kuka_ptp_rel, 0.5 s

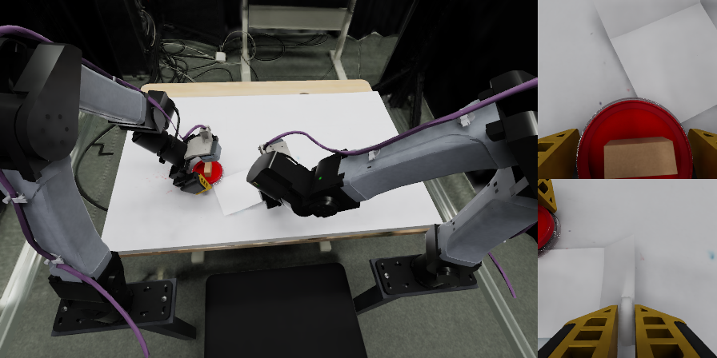R joints 67 97 46 -6 34 39, 230 -8 59, 69 19 -70, 29 -96 3, 8. L joints -11 110 58 -34 42 86, 294 141 21, -8 -67 -74, -99 14 -2, 81. Camera -110 62 583, 55 -10 -83, -11 -99 5

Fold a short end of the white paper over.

R: PTP_REL {A1 0.02, A2 0.04, A3 0.12, A4 -0.13, A5 0.19, A6 -0.03}
R: GRIP(0.0)
L: PTP_REL {A1 0.03, A2 -0.26, A3 -0.08, A4 -0.02, A5 0.25, A6 -0.15}
L: GRIP(70.1)
